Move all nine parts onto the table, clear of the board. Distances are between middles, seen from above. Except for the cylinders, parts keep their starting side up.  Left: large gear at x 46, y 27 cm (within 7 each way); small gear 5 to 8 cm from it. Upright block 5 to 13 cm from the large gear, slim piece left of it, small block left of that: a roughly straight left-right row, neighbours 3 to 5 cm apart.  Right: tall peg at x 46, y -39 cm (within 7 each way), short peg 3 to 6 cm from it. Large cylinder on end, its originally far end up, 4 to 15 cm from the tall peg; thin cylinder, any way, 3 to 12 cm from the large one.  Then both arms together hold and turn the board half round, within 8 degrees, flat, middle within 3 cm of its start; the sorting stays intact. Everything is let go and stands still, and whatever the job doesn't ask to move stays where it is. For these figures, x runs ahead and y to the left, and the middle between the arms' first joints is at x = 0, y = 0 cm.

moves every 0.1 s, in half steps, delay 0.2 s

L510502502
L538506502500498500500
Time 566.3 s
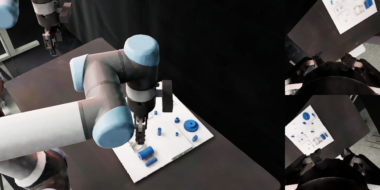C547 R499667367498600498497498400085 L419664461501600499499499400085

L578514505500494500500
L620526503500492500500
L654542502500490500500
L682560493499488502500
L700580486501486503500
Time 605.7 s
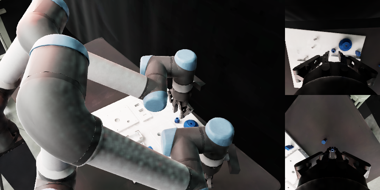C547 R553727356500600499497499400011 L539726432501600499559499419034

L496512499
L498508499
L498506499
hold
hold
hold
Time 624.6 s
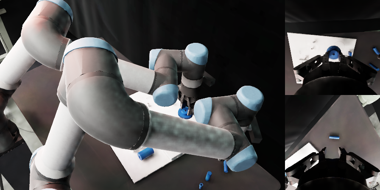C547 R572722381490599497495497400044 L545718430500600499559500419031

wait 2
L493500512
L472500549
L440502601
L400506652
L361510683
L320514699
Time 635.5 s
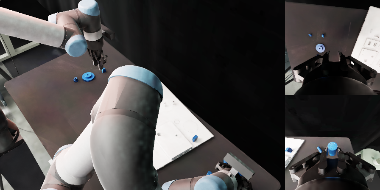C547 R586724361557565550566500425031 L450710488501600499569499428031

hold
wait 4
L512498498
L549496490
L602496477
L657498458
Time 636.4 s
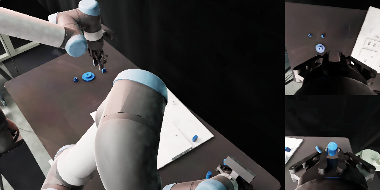C547 R587724360558564550566500425031 L452710488501600500569499428031

L695504434
L724510405
L737520371
L741532341
L730542315
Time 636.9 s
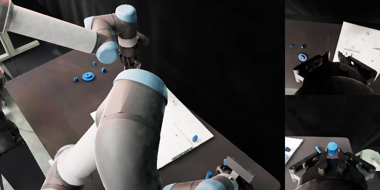C547 R587724360558564550566500425031 L492710474501600500569499428031

L707552297
L675556290
L642556298
L606552323
L574544359
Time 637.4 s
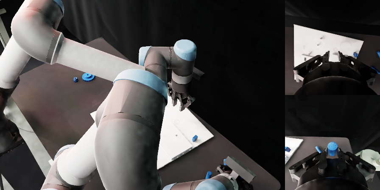C547 R587724360558564550566500425031 L541720430501600499569499428031

L542530411
L515516463
L500508494
L497504503
L497504503
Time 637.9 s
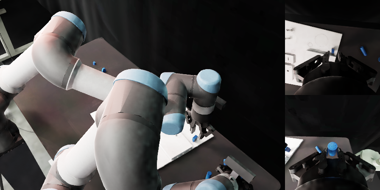C547 R587724360558564550566500425031 L554727406501600499569499428031

L497504503
L499504504
L499502502
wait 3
R500508500 L499512502500502500500
R500518500 L499524504
R500526500 L499534504500504500500
R500526500 L500534504
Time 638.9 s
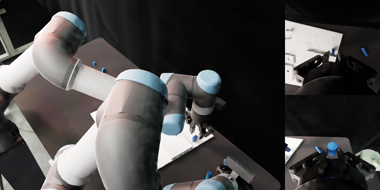C547 R587725360558564550566500425031 L554728406501600500569499427031

R500520500 L499526504
R502514501 L499518504
R502510501 L499512504
R502506501 L499508502
R502502501 L499506502
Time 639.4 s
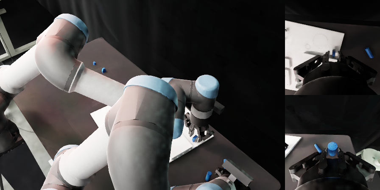C547 R587730360558565550566500425031 L554733407501600500568499426031

R502500501500500500519 L499502502500502500469
R502500501500500500519 L499502502500502500469
R500498500500500500519 L499500502500502500470
R500498500500500500514 L499498502500500500485
R492490493 L499490502500500500489
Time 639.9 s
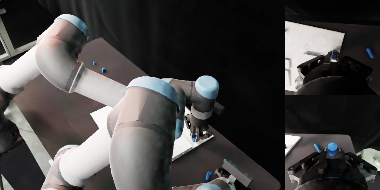C547 R587731360558565550566500425043 L554734407500600500567499426013

R486480486 L499482502500500500489
R483440484 L500440500500500500489
R484406487 L502400501
R458402507501514509500 L480390524
R434422525503526519500 L456410549
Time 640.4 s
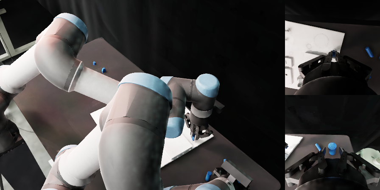C547 R584722358557565550566500425050 L553727407499600500567500426011

R447460524502522516500 L463448543
R477482510501510507500 L486472518
L503490499
L501490498
L503490499
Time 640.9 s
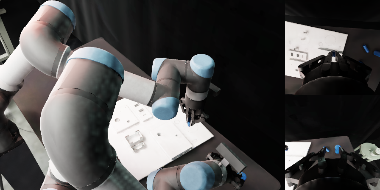C547 R576712361557569544557506418050 L548717413500600500567500426011

L501492498
L501494498
L500496500
L501496498
hold
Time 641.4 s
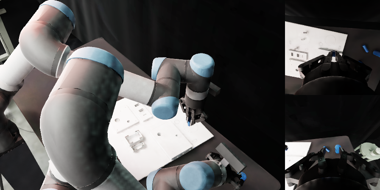C547 R576712361557569544556506418050 L548716413500600500567500426011

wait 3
L495500522
L476504581
L444512665
L400518742
L353524790
L389516695
L358520697
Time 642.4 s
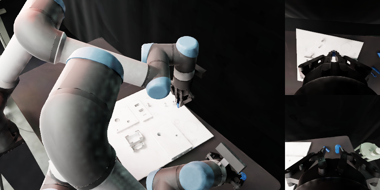C547 R576712361557569544556506418050 L536718445500600500567500426011

L312524715
L331522689
L319520660
L286526651
L309524630
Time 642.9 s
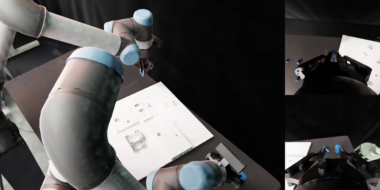C547 R576712361557569544556506418050 L500722491500600500567499426011

L324520595
L327520577
L295524579
L372516543
L442508515
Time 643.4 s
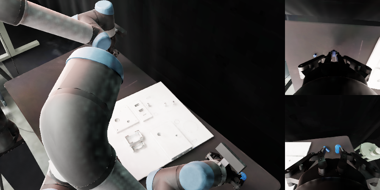C547 R576712361557569544556506418050 L452727518500600500567499426011

L486504503
L496504499
L498504499
L498504499
L498504499
L498504499
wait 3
R497500501501506503500 L498514499
R492500503501510507500 L498526499
R490500504502516512500 L498534499
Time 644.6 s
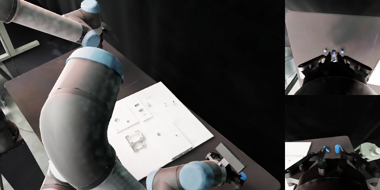C547 R576712361557569544556506417050 L445728520501600500567499426011

R490500504502516512500 L500534500
R491500505501514509500 L500530500
R486500507501520513500 L500524500
R479500509503528520500 L498516499
R476500512505536526500 L498510499
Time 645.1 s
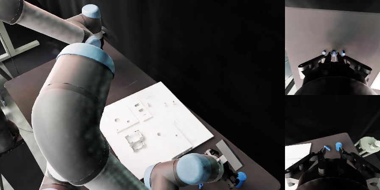C547 R574713361557573538546511412050 L445734520501600500567499426011

R476500512505536526500 L498508499
R478500513505536526470 L500504500499500502518
R478498511503536525470 L500504500499500502518
R478496511503536525471 L500500500500500500518
R478496511504536523486 L500500500500500500510
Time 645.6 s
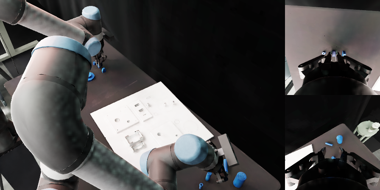C547 R568713364550583526517520404042 L445736520500600499567499426015

R480492511506536524500 L500490500
R483488510506536524500 L500480500
R467470517505536526500 L502450501
R449458525503536525500 L502424501
R429442536503536525500 L530414484498514506495
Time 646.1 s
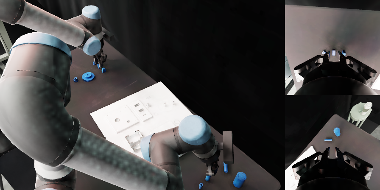C547 R562712366538591516484523404020 L444734520500600499567499426029

R423438540503536525500 L558424463497530512495
R450458527503524514500 L553452470498526510495
R482480512502510505500 L525476486500512504500
R504498500 L504492501
R504498501 L504492501
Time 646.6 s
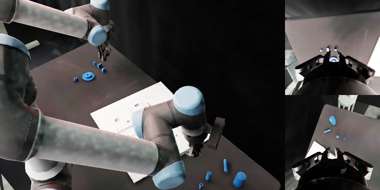C547 R548702373525596510458521412020 L451721515493600497557502418024

L504494501
L504494501
L502496501
L502496501
hold
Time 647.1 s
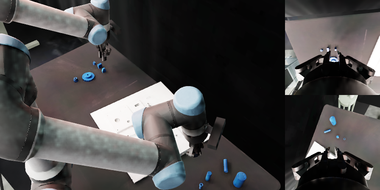C547 R549702373525596511458521412020 L451720515493600498557502418024

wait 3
L509498499
L536498495497506501500
L577498486496514505500
L616502474494520509500
L648504458493526512500
L668508441492530514500
L683510421493536517500
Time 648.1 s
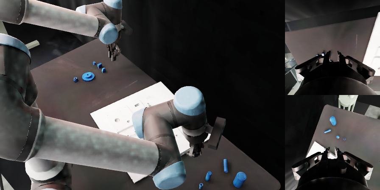C547 R549702373525596511458521412020 L467719513490599496549502413024

L686516398493536519500
L680520381493538519500
L666524366493536519500
L648524357495536517500
L627526357497534518500
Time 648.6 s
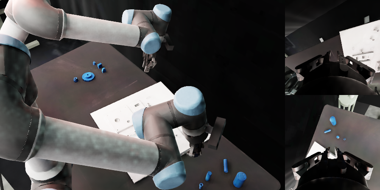C547 R549702373525596511458521412020 L508719492477597496523501403024

L602526364498530516500
L578526382497526514500
L554524410498518510500
L531520444499512508500
L512516475500504504500
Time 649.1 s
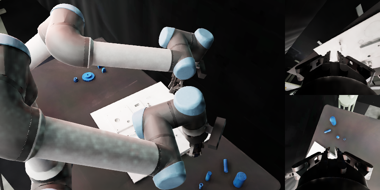C547 R549702373525596511458521412020 L534723462465594500499500400024

L500512494
L497512501
L497508501
L497506501
L497508501
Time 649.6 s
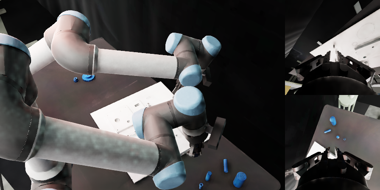C547 R549702373525596511458521412020 L537724456463593502495500400024

L498506499
L500504500
L500504500
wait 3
R494502504
R482510517503504503500
R460520536505510509500
R437530554507516514500
R415538567508520516500
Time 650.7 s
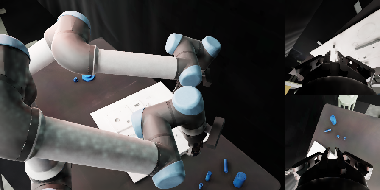C547 R547703375524596511456521413020 L537725456463593502496500400024

R397544573508524518500
R384548574506528522500
R372548571506528524500
R365548566505530526500
R360548558501530524500
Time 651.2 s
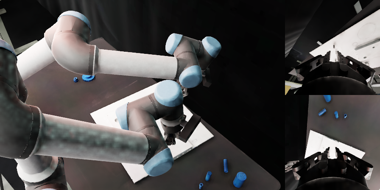C547 R527711390513598514439519423020 L536725456463593502496500400024

R365546547499530523500
R372542535497526523500
R386538525496524520500
R403530517494520515500
R425524511496516511500
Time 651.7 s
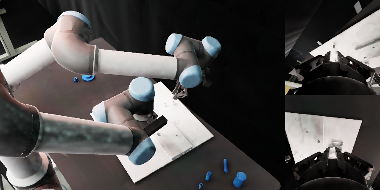C547 R498721402499599514421507439020 L536725456463593502496500400024

R451514504497510507500
R476508501499504504500
R490504498
R494502498
R495502496
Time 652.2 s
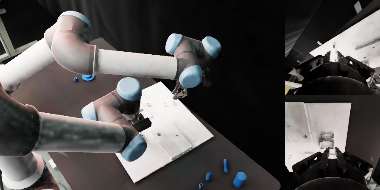C547 R486725404493599512415501447020 L536725456463593501496500400024

R495502496
R496500499
R498500499
hold
hold
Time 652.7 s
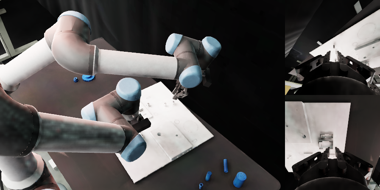C547 R485725404493599511415500447020 L537725456463593501496500400024

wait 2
R500510500 L500510500
R500520500 L500520500
R500526500 L500526500
R500524500 L500526500
R500522500 L497524501
R500522500 L497522501
R498520499 L497520501
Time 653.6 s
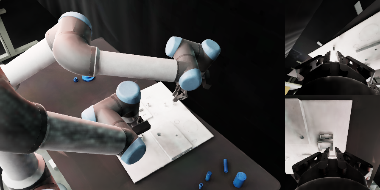C547 R485729404493599512415500447020 L537729456463593502496500400024

R498518499 L498520499
R498516499 L498520499
R500514500 L498518499
R500514500 L498516499
R500512500 L498514499
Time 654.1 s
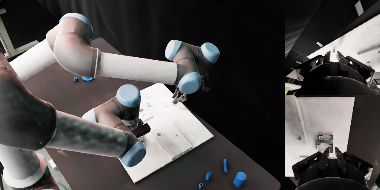C547 R485732404493599512415501447020 L537732457463593501496500400024

R498512499 L498512499
R498510499 L498512499
R498510499 L498510499
R500508500 L498510499
R500504500 L498506499
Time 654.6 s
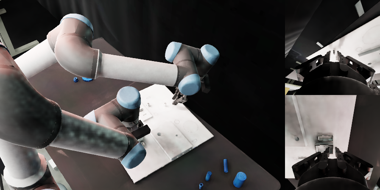C547 R485734404493599512415501447020 L537734457463593501496500400024

L498506499
R500500500 L498502499
R500496500 L498500499
R500494500500500500480 L498496499500502500476
R500492500500500500480 L498492499500502500476
R502492501500500500481 L498490499500500500476
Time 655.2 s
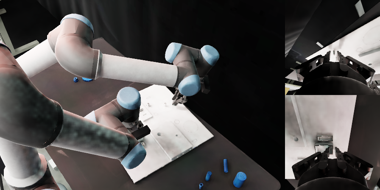C547 R485735404493599511415500447020 L537735457463593501496500400024

R502492501 L500488500500500500491
R503492503 L502486501500500500492
R503492503 L504486501499500497492
R503492503 L504486501
R504490501 L502486501
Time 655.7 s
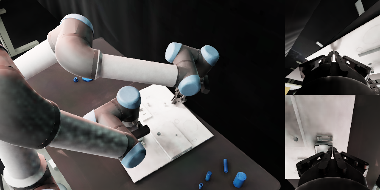C547 R485734403493599511415500447004 L536735456462592501495499400008

R504492501 L504484501
R503492503 L504482501
R505494504 L504484501
R503494503 L504486501
R503494503 L504486501
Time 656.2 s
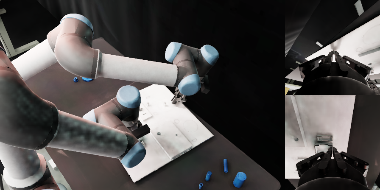C547 R485733403493599511415500447004 L536735456462593501496499400008

R503494503 L503484503
R504496501 L502488501
L502492501
L502494501
hold
hold
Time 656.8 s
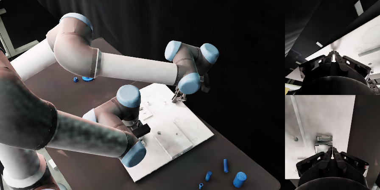C547 R485733404493599511415500447004 L537733456463593501496499400008

R507498494500492500497 L491498507500492500492
R515498489500484500497 L482498517500484500492
R513498488500484500497 L483498515500484500492
R515500489500484500497 L481500514500484500492
R517500485500482500497 L479500515499482502492
R516500487500484500497 L479502515499482502492
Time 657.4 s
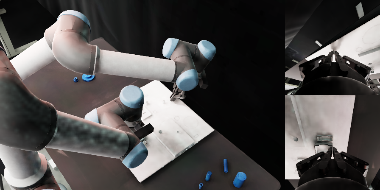C547 R487732402492599511420500440004 L534732459463593498503499400008

R518500488500484500497 L480502513499482502492
R518502488499482502497 L475502514500480500492
R518502488499482502497 L478502513500482500492
R517502490500482500497 L477502510500482500492
R520502489500480500497 L474502511500482500492
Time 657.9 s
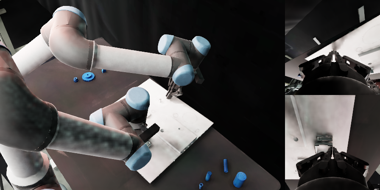C547 R491732399490599509429500430004 L530732462463593493518499402008

R517502490500482500497 L474502511500482500492
R519502490500482500497 L475502509500482500492
R521502491500482500497 L475502509499480502492
R522502489500480500497 L475502509499480502492
R521502491499480502497 L474502507499480502492
